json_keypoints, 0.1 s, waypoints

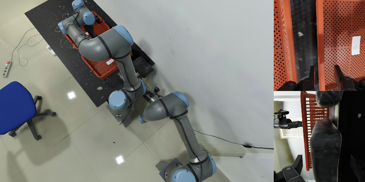R 208 368 743, -10 99 0, 0 0 -100, 78. L 172 828 853, 0 -26 -97, -1 -97 26, 33. Camera -105 -21 1969, 22 26 -94, 77 -64 0
{"right": {"points": [219.8, 248.4, 743.5, 207.6, 368.0, 792.0, 207.4, 367.6, 694.0]}, "left": {"points": [171.6, 859.7, 968.7, 171.6, 802.5, 859.9, 171.9, 854.1, 845.9]}}

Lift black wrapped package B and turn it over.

{"right": {"points": [215.9, 275.8, 745.4, 203.8, 395.4, 793.8, 203.4, 395.0, 696.2]}, "left": {"points": [212.1, 802.6, 1040.2, 197.5, 756.6, 927.1, 218.1, 805.3, 917.4]}}
